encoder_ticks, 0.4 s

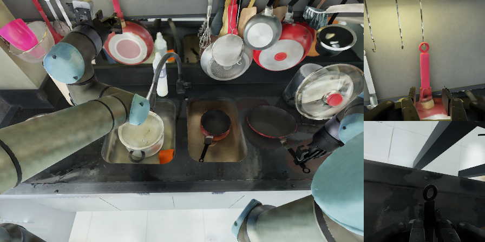R joints 44 -91 127 -110 -88 -54, 330 -441 250, -17 24 -96, -12 96 26, 16. L joints 66 -79 112 -205 -70 183, 706 235 594, 99 -7 -15, -9 -99 -9, 43. Camera 73 3 922, 55 -1 -83, -2 -100 0
2545,1008,3494,800,1046,1435,16,2796,1152,3326,-280,1252,4127,43

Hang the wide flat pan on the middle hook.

2569,996,3459,872,1030,1491,0,2796,1152,3326,-280,1252,4127,43
